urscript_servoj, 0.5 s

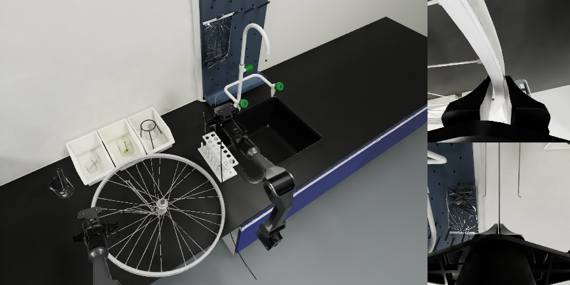R joints -6 94 -73 -1 -13 0, 511 -365 339, 99 -11 -1, 11 99 0, 1. L joints -5 87 -58 15 35 -6, 377 304 133, 61 7 -79, 13 97 19, 14. Camera -236 142 1235, 51 -34 -79, -56 -83 0
servoj([-0.0983, 1.6439, -1.2685, -0.0110, -0.2265, -0.0034]) # right
rq_move(251) # right
servoj([-0.0902, 1.5227, -1.0095, 0.2657, 0.6188, -0.1073]) # left
rq_move(212) # left

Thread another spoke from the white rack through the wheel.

servoj([0.0606, 1.5311, -1.2563, -0.0189, -0.1237, 0.0307]) # right
rq_move(254) # right
rq_move(228) # left
